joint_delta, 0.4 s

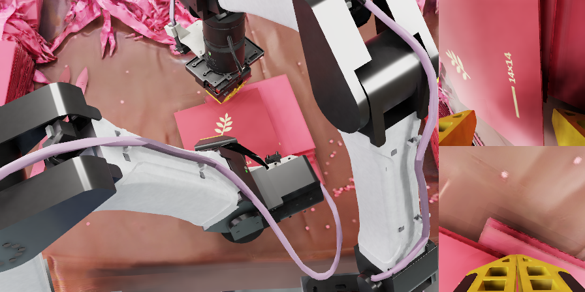R joints 29 119 89 -61 0 -10, 333 -43 50, -2 -1 -100, 63 -78 0, 0. L joints -71 103 49 -28 -44 13, 204 -19 34, 69 12 -71, -70 -11 -70, 61. Camera -126 -6 724, 47 -3 -88, -7 -100 -1

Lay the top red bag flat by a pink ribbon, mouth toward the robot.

R494510506510501501501 L503495488513506511499
